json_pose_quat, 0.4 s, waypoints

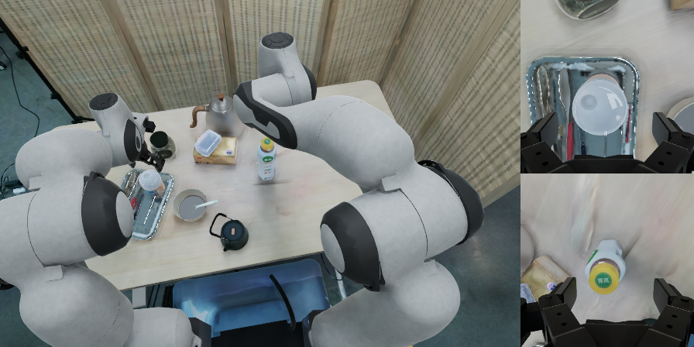R 550 -91 280, 1 -1 -100, -81 -59 0, 70. L 521 329 149, 0 -1 -100, -25 -97 0, 85. Camera -41 -26 1096, 48 -2 -88, -6 -100 -1
{"right": {"position": [0.550, -0.091, 0.280], "rotation": [0.001, 0.891, -0.454, 0.005], "gripper": 0.070}, "left": {"position": [0.521, 0.329, 0.149], "rotation": [0.002, 0.992, -0.126, 0.003], "gripper": 0.085}}

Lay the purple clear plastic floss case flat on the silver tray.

{"right": {"position": [0.531, -0.139, 0.315], "rotation": [0.001, 0.892, -0.453, -0.001]}, "left": {"position": [0.552, 0.281, 0.156], "rotation": [0.001, 0.984, -0.178, -0.003]}}
